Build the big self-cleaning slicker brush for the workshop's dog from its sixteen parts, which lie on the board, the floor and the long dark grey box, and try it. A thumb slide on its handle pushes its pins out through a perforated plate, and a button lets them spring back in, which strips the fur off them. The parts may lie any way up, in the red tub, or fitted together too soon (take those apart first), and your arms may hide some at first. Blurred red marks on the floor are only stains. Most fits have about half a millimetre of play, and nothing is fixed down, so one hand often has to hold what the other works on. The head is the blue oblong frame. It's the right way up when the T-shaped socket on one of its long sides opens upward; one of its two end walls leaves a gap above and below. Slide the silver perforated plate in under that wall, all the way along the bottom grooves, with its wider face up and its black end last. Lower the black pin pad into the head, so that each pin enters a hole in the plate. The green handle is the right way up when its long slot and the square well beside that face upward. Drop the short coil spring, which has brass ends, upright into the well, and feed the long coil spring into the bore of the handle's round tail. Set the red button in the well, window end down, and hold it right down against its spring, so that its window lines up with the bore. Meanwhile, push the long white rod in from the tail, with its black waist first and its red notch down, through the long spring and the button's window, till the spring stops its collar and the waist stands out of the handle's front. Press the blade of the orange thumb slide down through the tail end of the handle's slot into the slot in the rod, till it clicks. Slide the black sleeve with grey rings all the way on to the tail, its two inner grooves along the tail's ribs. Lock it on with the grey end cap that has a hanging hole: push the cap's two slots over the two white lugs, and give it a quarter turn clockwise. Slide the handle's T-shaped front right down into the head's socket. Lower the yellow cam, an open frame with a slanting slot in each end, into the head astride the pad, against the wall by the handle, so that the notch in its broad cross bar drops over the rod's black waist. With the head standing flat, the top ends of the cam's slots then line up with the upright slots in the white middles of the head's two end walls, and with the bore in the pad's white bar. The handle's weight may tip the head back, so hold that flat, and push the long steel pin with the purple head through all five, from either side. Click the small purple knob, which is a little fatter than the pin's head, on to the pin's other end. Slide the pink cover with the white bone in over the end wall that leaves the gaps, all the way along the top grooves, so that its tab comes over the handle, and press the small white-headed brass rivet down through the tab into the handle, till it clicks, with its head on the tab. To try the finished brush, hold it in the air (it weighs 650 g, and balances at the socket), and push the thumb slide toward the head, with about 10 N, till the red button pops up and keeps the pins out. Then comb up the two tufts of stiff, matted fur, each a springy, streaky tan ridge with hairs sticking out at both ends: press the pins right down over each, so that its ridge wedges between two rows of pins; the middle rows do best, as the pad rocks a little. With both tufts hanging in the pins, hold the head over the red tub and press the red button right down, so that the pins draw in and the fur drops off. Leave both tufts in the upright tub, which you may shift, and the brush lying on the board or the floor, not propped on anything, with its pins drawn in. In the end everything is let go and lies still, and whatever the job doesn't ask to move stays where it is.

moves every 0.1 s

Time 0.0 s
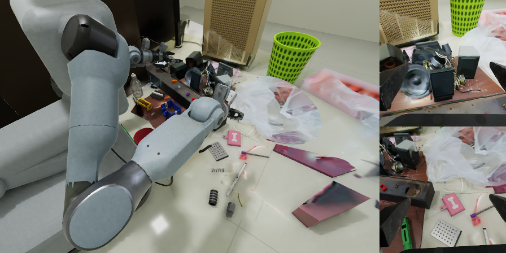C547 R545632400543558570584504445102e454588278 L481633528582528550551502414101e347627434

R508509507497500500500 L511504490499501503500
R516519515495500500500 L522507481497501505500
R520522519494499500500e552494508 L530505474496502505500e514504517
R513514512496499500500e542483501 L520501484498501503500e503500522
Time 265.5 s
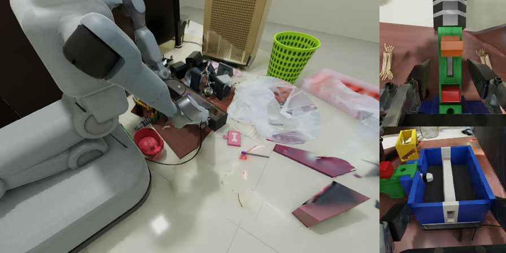C547 R468712489440546565573499568088e488617377 L439715467479596484433498574049e423559508

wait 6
L502484502
L506468505
L510459507501498500500
L510458506501496501500
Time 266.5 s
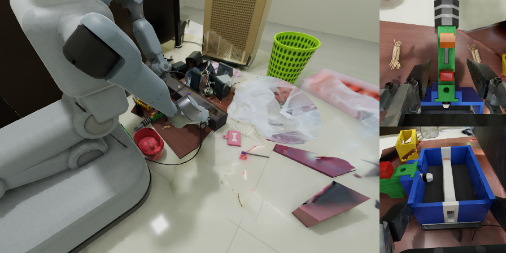C547 R468712489440546565573499568088e488617377 L440703469479596484431497572049e421551510

L509463503503491502500
L510468503506486503500
L508470501507485504500
L509471501507485504500
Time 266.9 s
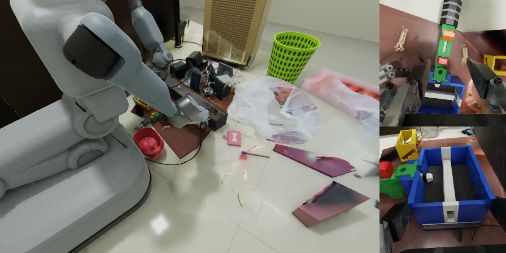C547 R468712489440546565573499568088e488617377 L444692470476596487420488558049e420542511

L508471501507484503496
L507472502507484503500
L505473502507485503500
L504474502507485503500
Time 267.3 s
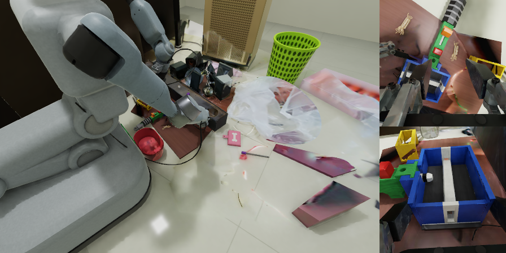C547 R468712489440546565573499568088e488617377 L447681472474596491409478536046e419535511

L501474501507485503500
L499475501508485503500e501481496
L497477501509485503500e502482495
L495478503510486503500
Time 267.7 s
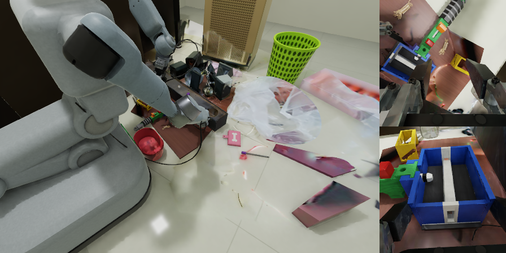C547 R468712489440546565573499568088e488617377 L447672473470595496405471510046e418528510

L492480502509486503500
L490480501509486503500
L487483501510486502500
L485485502510486502500
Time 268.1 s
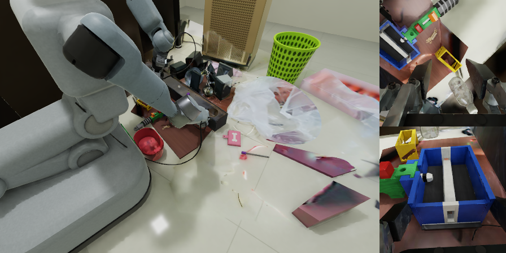C547 R468712489440546565573499568088e488617377 L442665476466594505407467481046e417522509

L481489502510487501500e504482492
L479492504511487500500e513472483
L471498511512487500500
L467504515512487498500
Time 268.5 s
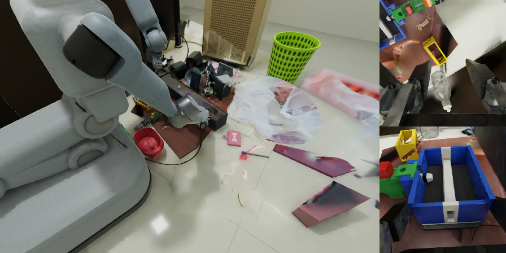C547 R468712489440546565573499568088e488617377 L434663479466593511414474457046e421514504

L467511518510489496500e510486487
L469516519507490495500e497500502
L474517515504491496500
L478521514502492495500
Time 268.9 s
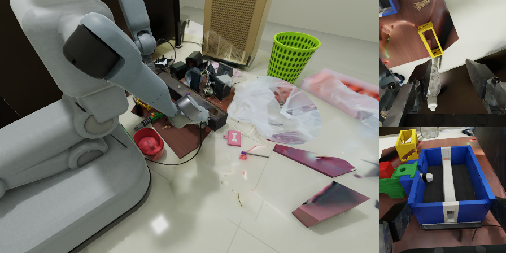C547 R468712489440546565573499568088e488617377 L425669486471594516418484445046e421513503

L482525515500492493500e493511509
L481527516499491492500e497510505
L487515514501495496500
L490517514499495496500
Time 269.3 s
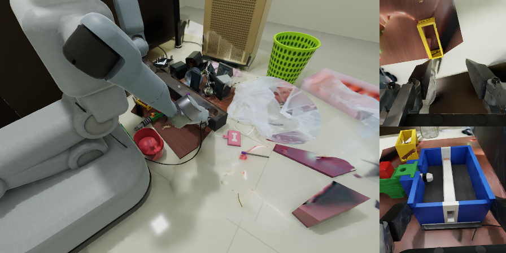C547 R468712489440546565573499568088e488617377 L420678492480597513423493436046e417517507

L497525517497494492500e495513508
L491529522497492492500e491517510
L494529524496493493500
L497529523495493492500
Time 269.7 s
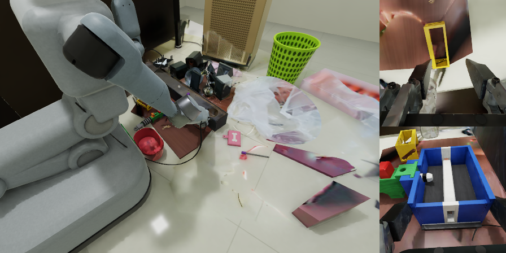C547 R468712489440546565573499568088e488617377 L419689500492600504429498430046e411524512

L500526522496494493500
L498516514497496496500
L500513512498497496500e480512509
L501513511497497496500e478513510
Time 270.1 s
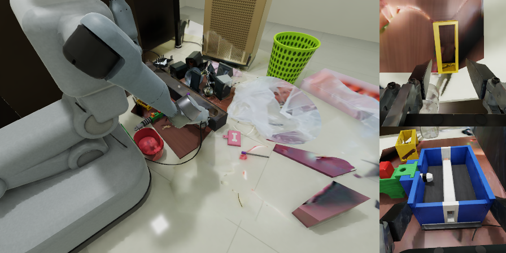C547 R468712489440546565573499568088e488617377 L419696505499600499433499426046e404530516

L501513510497496497500
L504510509498498497500
L503508507498498497500
L501507506499498498500
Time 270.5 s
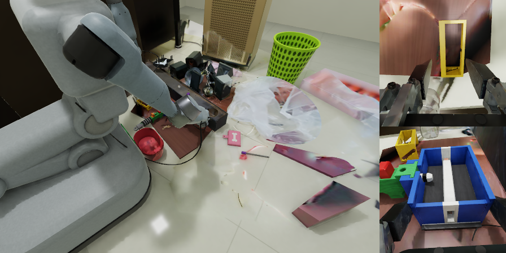C547 R468712489440546565573499568088e488617377 L419699509503600496436499423046e399534518

L501507506499499498500
L502506504498499498500e488508504
L501506505499498498500e487507504
L503505505
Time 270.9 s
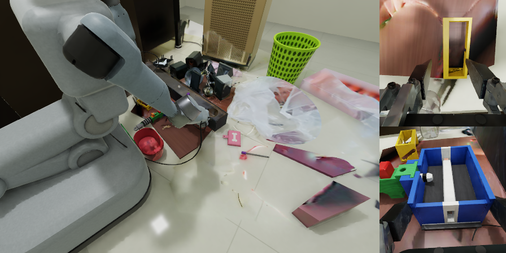C547 R468712489440546565573499568088e488617377 L419702510506600495437500422046e396536519

L502503502
L502501501
hold
hold
hold
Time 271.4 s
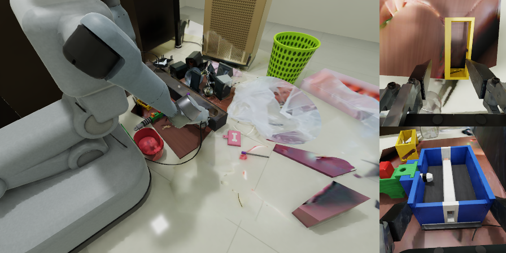C547 R468712489440546565573499568088e488617377 L420702511506600495437500422046e396537519

hold
hold
hold
L501509500499500500480
L501516500498500501480
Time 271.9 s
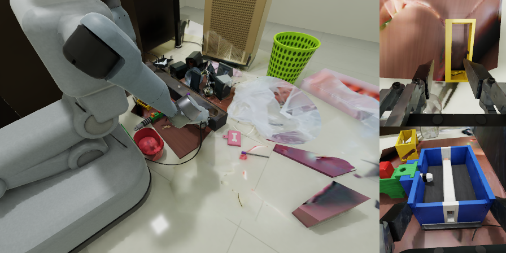C547 R468712489440546565573499568088e488617377 L420704510506600493437499422034e397539519

L500516500499500502486
L501513501
L500511500
L499510500
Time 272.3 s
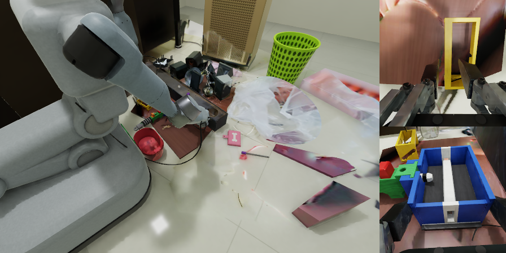C547 R468712489440546565573499568088e488617377 L420710510505600493437497422026e399544519

L501507500499500500500
L501507501
L501507502
L500507500
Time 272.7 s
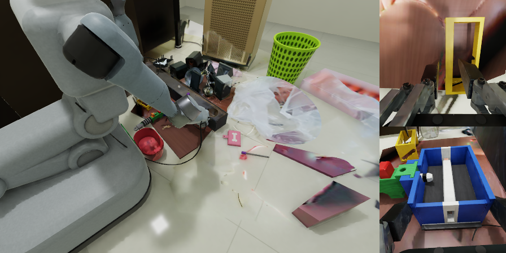C547 R468712489440546565573499568088e488617377 L420713510505600492437497422026e400547519

L500506500
L500504500
hold
hold
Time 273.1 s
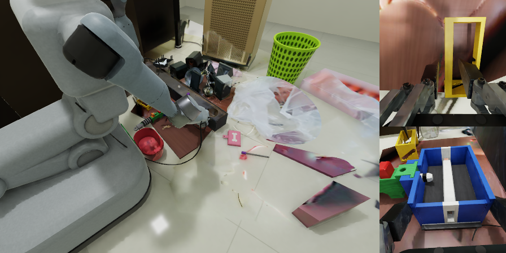C547 R468712489440546565573499568088e488617377 L420714510505600492437497422026e400548519

hold
L501500501500500500474
L500500500500500500474
L500500500500500500485
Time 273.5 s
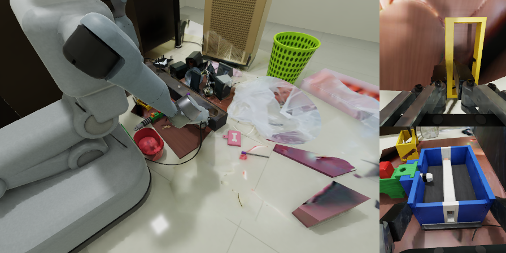C547 R468712489440546565573499568088e488617377 L421714510505600492437497422009e400548519

L500500500500500500491
L500500499500500500491
L500500499500500500491
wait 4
L499492500
L499484500
L499470502
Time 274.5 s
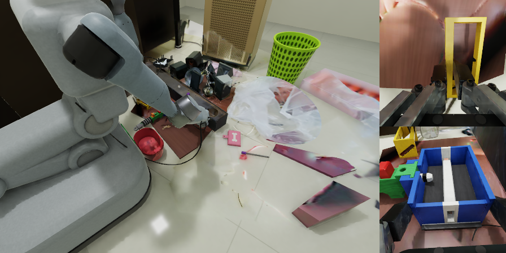C547 R468712489440546565573499568088e488617377 L421709510505600492437497422009e399544519

L498459501
L508458497
L517462493500501500491
L527477489501503499491
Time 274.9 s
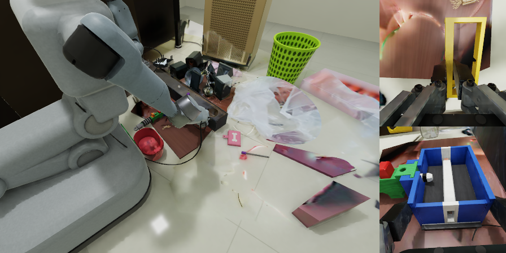C547 R468712489440546565573499568088e488617377 L425695509505600492436497423009e398531518

L532490488501504499491
L532496486500503499491
L533497487500503499491
L533497488501503499491
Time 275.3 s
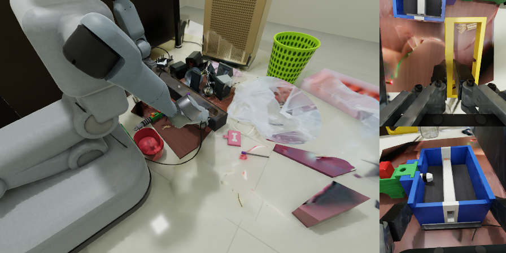C547 R468712489440546565573499568088e488617377 L438692503506600493433499426009e405530516

L534497488501503499491
L533497488501503499491
L534497488500504499491
L533497488500504499491
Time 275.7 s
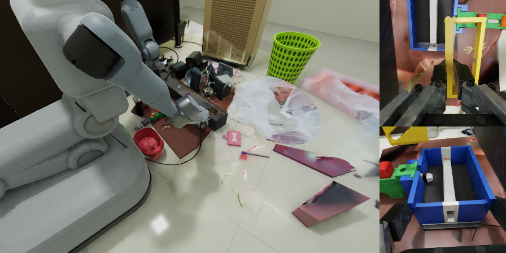C547 R468712489440546565573499568088e488617377 L452691497506600493429500429009e413530513

L531498491
L526500491501502499491
L522500493
L517500494500502500491
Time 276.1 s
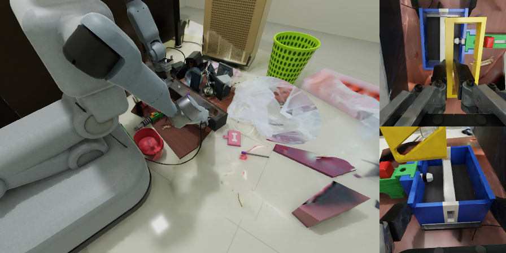C547 R468712489440546565573499568088e488617377 L462691493507600494427501431009e419532510

L514499496
L509503499
L504507500
L501509501
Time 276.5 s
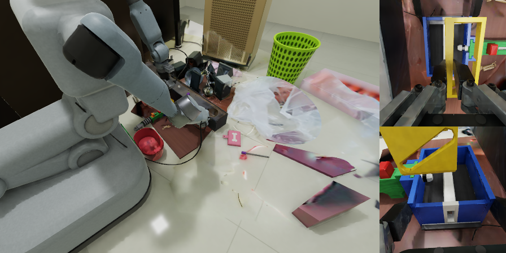C547 R468712489440546565573499568088e488617377 L465692492507600494427501432009e421533509

L502508501
L503507501
L503507500
L502505500
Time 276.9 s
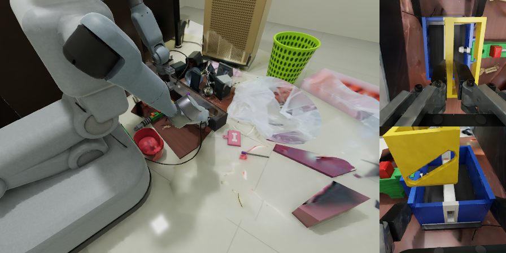C547 R468712489440546565573499568088e488617377 L466695492507600494427501432009e422536509

L501502500
hold
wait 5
L501502501
L501505501
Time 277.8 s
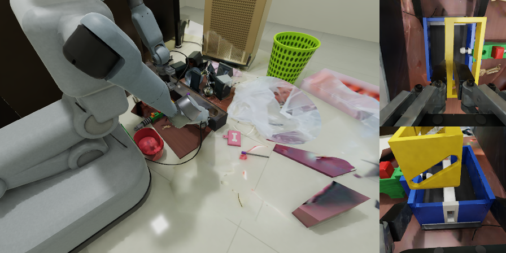C547 R468712489440546565573499568088e488617377 L466696492507600494427501432009e423537509

L500508501
L499505500
L499502500
hold
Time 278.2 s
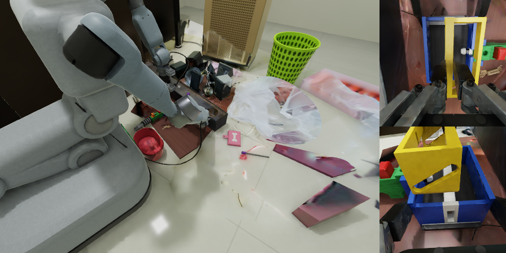C547 R468712489440546565573499568088e488617377 L466698493507600494427501432009e423538509

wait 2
L501502500
L502503500
L501504500
L500504500
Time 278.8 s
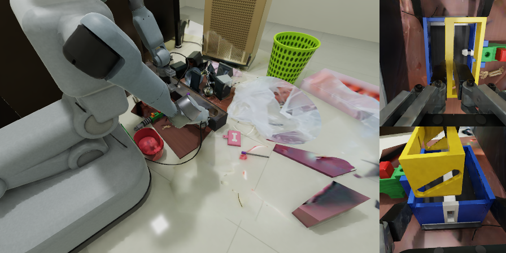C547 R468712489440546565573499568088e488617377 L467699493507600494427501432009e424539508

L499504500
L500504500
L499502500
L498501499
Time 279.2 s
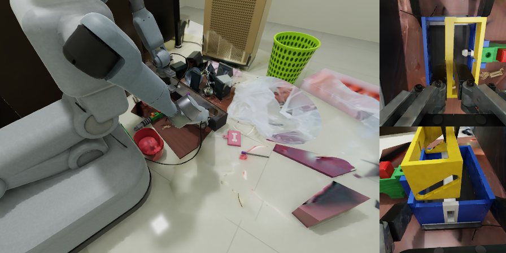C547 R468712489440546565573499568088e488617377 L466700493507600494427501432009e424540508

L497500500e494502504
L496500499e493502504
L497503499
L498506499
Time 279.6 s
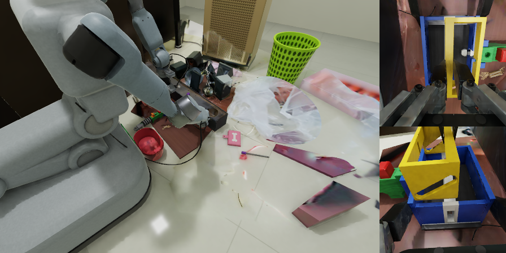C547 R468712489440546565573499568088e488617377 L466700493507600494427501432009e422541509

L498507500
L498507500
L498504500
L498502500
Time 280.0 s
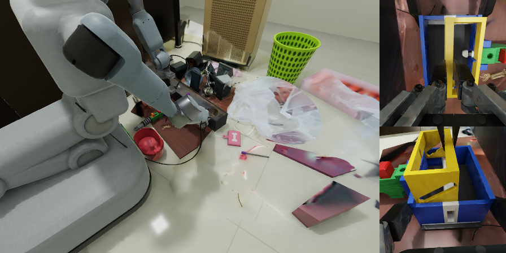C547 R468712489440546565573499568088e488617377 L466702493507600494427501432009e423543509

hold
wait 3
L499504500
L499507500
L499509500
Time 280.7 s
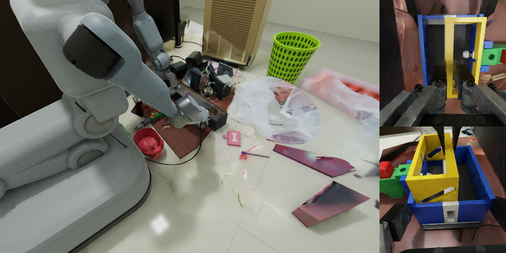C547 R468712489440546565573499568088e488617377 L466704493507600494427501432009e423545509

L499509500
L499509500
L499509500
L499507500
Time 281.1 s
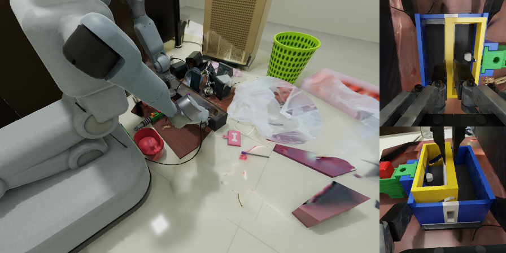C547 R468712489440546565573499568088e488617377 L466708493507600494427501432009e424548508

L499506500
L499505500
L499505500
L499505500e496507502
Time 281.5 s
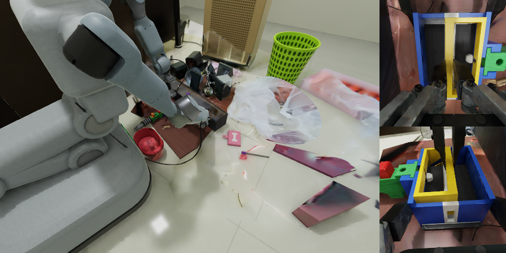C547 R468712489440546565573499568088e488617377 L466710493507600494427501432009e424550508

L499505500e495507503
L499505499
L499505500
L499505500
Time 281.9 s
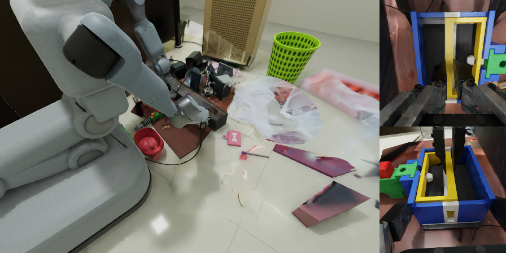C547 R468712489440546565573499568088e488617377 L466711493507600494427501432009e423552509

L499505500
L499503499
L499502500
L499502500
L499502499
L499502499
L499502500
L499502500
L499502499
L499502499
L499502499
L499502499
L499502500
L499502499
L499502499500500500517
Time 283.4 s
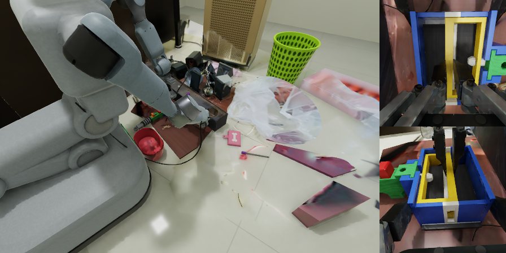C547 R468712489440546565573499568088e488617377 L466712493507600494427501432010e424553508

L499502499500500500517
L499501499500500500514
hold
hold
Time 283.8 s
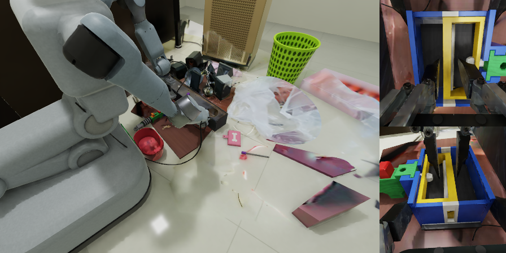C547 R468712489440546565573499568088e488617377 L466713492507600494427501432025e423552508

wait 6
L500484501
L499468500
L498467499501506500500
L495475495502511500500
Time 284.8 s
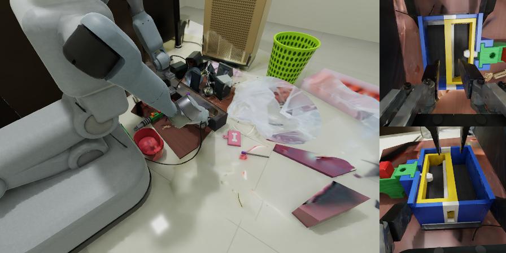C547 R468712489440546565573499568088e488617377 L466702492507600495423502436025e423544509

L492489492503515501522
L491498492503517501522
L490502492503518501515
L490501494503518501500
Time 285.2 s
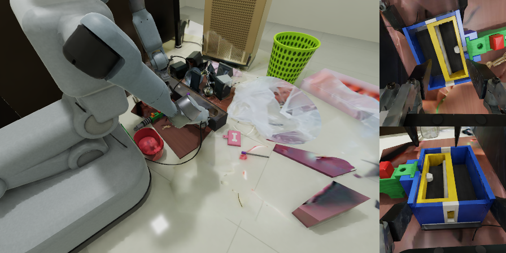C547 R468712489440546565573499568088e488617377 L463701488506600498409504458046e427540506

L491501493503518500500e505499496
L491501493504517500500e503501498
L490502492503516501500
L491502490503518501500
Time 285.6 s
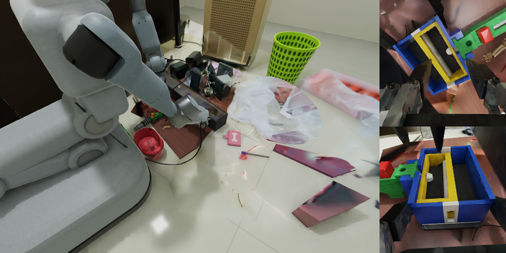C547 R468712489440546565573499568088e488617377 L459701484506600502402506483046e430539504

L491502493503518501500
L490502493503517501500e502503499
L491502494504517501500e498504502
L490502490503517501500
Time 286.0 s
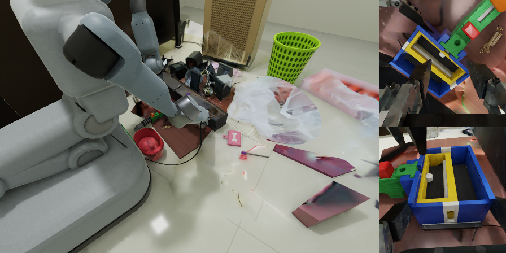C547 R468712489440546565573499568088e488617377 L456702481506600506401505510046e432540503

L492502489502518500500
L490502493503517501500e502503498
L489501495504517501500e499505501
L491502491503517501500
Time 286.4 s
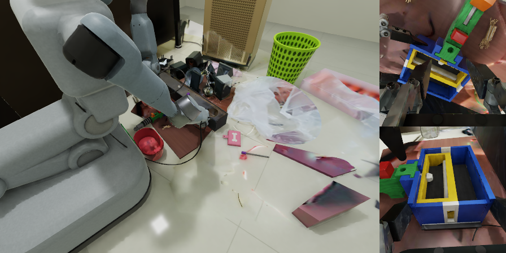C547 R468712489440546565573499568088e488617377 L452703477508599509407504536046e434541501

L490502490503517501500
L490502493503517501500e502505499
L489502494503516501500e496507504
L492502493503513500500
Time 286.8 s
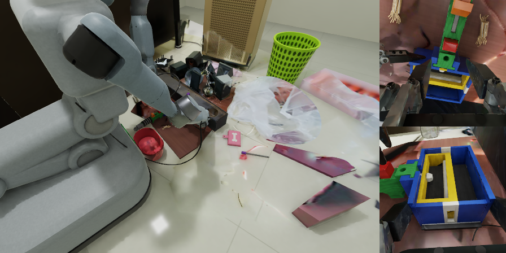C547 R468712489440546565573499568088e488617377 L448703475510599512417501556046e436542499

L494502493502511501500
L492502495502511501500e496506503
L492501496502512501500e492507508
L492502493501510501500
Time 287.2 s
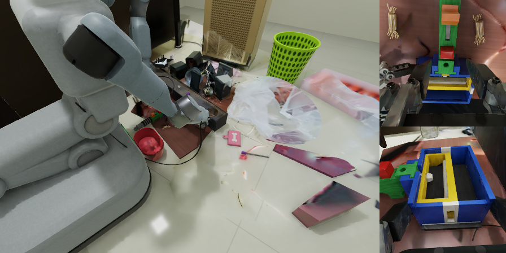C547 R468712489440546565573499568088e488617377 L445704472511598513430499571046e436544499

L497501495501505500500
L497501499e497503502
L498501500e496502504
hold
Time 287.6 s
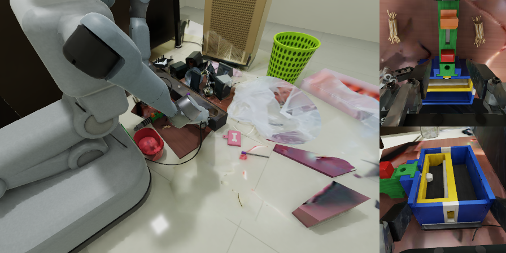C547 R468712489440546565573499568088e488617377 L444704471512598514432498573046e436545499

hold
hold
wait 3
L501509502
L503519503
